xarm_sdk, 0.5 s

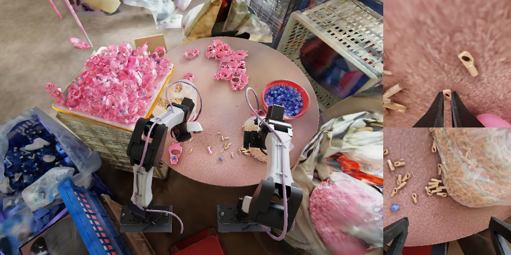R 261 -269 139, 25 -2 -97, -10 -100 -1, 89. L 350 58 13, -1 2 -100, -93 -37 0, 8. Camera -101 -11 975, 47 2 -88, -1 -100 -2
right.set_servo_cartesian([261.0, -268.7, 139.3, -179.7, -14.3, -5.8])
right.set_gripper_position(840)
left.set_servo_cartesian([350.2, 57.8, 13.1, -180.0, 1.1, -68.0])
left.set_gripper_position(74)

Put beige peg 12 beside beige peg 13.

right.set_servo_cartesian([260.7, -268.5, 139.3, -179.6, -14.3, -5.8])
right.set_gripper_position(847)
left.set_servo_cartesian([347.7, 55.6, 49.3, -180.4, 0.3, -67.5])
left.set_gripper_position(9)
